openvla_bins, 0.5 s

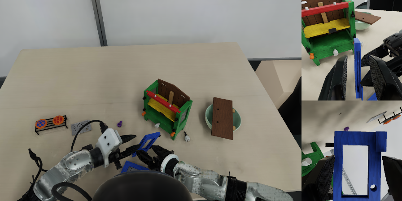R -13 155 631, -67 -25 70, -73 7 -68, 58. L -43 119 571, 83 -25 51, 51 72 -48, 27. Camera 671, 2 -63 -78

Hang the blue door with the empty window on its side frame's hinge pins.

128 128 128 128 128 128 55 128 128 128 128 128 128 79
